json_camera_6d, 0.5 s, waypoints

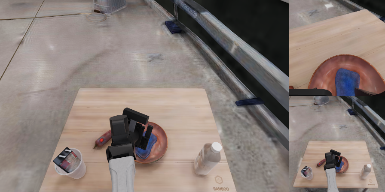R -26 171 698, 34 -17 92, 90 33 -27, 74. Camera 741, -1 -66 -75
{"arm": {"position": [-0.026, 0.171, 0.698], "rotation": [0.256, -0.928, -0.271, 0.904, 0.330, -0.274], "gripper": 0.074}}

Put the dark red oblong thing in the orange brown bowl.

{"arm": {"position": [-0.106, 0.149, 0.670], "rotation": [0.409, -0.879, -0.245, 0.865, 0.459, -0.204], "gripper": 0.074}}
